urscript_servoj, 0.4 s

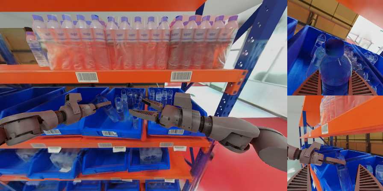R joints -81 -68 24 -156 76 -13 9, 381 48 363, 45 89 1, 89 -45 -4, 104. L joints 75 44 -47 -138 -106 50 22, 548 290 273, 89 -34 -29, -19 -88 44, 61. Base. Camera 52 24 565, 91 0 -41, 0 -100 0
servoj([-1.4185, -1.1830, 0.4210, -2.7303, 1.3325, -0.2300, 0.1489]) # right
rq_move(34) # right
servoj([1.3174, 0.7610, -0.8172, -2.4027, -1.8459, 0.8756, 0.3816]) # left
rq_move(125) # left
set_base([0.000, 0.000, 0.0000])

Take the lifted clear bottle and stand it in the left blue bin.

rq_move(32) # right
servoj([1.1018, 0.6657, -0.6771, -2.3256, -1.6598, 1.0016, 0.4377]) # left
rq_move(212) # left
set_base([0.000, 0.000, 0.0003])
